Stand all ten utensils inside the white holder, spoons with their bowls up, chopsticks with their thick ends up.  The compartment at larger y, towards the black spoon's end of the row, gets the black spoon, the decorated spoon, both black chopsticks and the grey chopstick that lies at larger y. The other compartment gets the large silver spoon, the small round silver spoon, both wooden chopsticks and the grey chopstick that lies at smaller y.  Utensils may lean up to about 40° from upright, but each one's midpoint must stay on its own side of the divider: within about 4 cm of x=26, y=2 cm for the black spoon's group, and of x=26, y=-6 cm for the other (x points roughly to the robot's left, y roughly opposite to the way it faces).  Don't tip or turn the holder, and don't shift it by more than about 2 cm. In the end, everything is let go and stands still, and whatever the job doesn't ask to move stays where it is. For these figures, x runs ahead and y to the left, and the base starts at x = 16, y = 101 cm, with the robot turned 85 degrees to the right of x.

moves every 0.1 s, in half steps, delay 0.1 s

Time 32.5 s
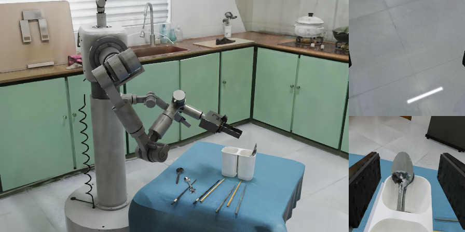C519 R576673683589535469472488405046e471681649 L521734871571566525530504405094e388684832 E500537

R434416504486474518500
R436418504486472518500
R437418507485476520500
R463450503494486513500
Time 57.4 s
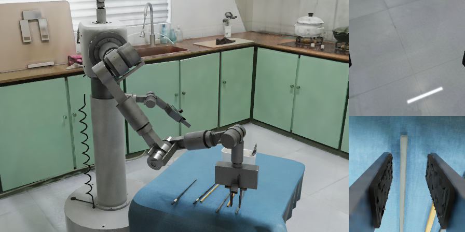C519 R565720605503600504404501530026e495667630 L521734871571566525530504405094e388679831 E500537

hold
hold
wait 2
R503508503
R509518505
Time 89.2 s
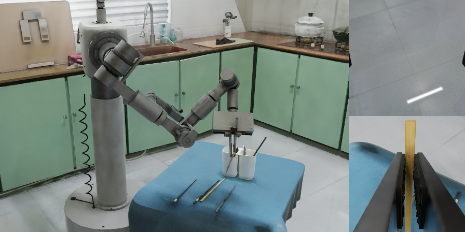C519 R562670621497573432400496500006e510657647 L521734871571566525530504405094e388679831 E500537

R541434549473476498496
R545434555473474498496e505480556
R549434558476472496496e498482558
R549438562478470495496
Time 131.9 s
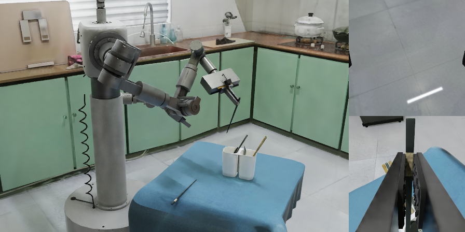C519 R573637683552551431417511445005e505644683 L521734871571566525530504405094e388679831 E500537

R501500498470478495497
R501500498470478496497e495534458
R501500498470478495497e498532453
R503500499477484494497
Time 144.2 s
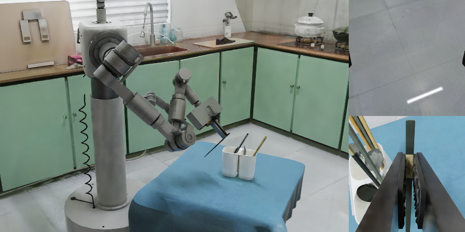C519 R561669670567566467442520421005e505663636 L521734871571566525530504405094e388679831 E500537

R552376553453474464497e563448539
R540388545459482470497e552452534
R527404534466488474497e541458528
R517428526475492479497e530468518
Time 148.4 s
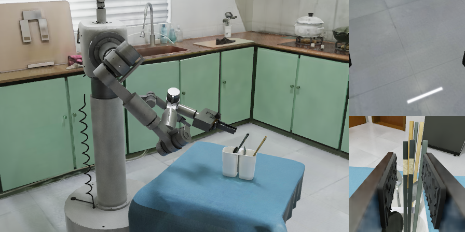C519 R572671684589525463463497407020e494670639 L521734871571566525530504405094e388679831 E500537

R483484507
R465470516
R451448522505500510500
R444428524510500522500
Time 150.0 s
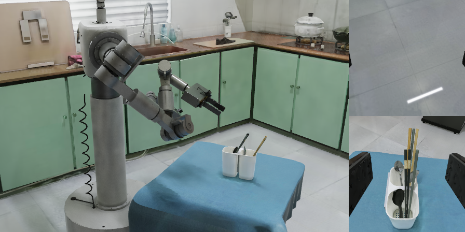C519 R557650690582546466463497407060e498663660 L521734871571566525531504405094e388679831 E500537

hold
hold
hold
hold
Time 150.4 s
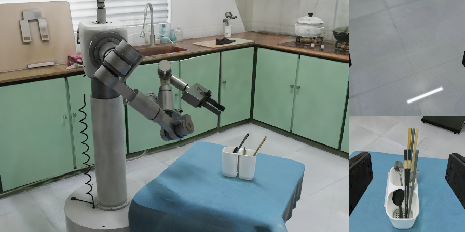C519 R557650690582546466463497407060e498663660 L521734871571566525531504405094e388679831 E500537

hold
hold
hold
hold
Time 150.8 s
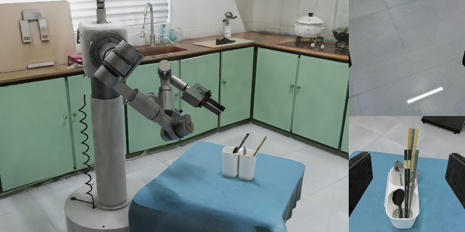C519 R557650690582546466463497407060e498663660 L521734871571566525531504405094e388679831 E500537

done
